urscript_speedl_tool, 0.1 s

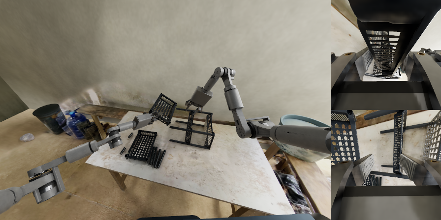R 169 477 636, -26 92 27, 91 33 -25, 53. L -53 499 610, 68 29 68, 50 -86 -13, 43. Base. Camera 748, -1 59 81, 100 2 0

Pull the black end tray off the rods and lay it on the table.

speedl(in_tool([0.033, -0.057, 0.000, 0.37, -0.11, 0.07]), a=5) # right
rq_move(83) # right
speedl(in_tool([-0.124, 0.061, 0.093, -0.31, 0.03, -0.45]), a=5) # left
rq_move(255) # left
set_base([0.000, 0.000, 0.00])
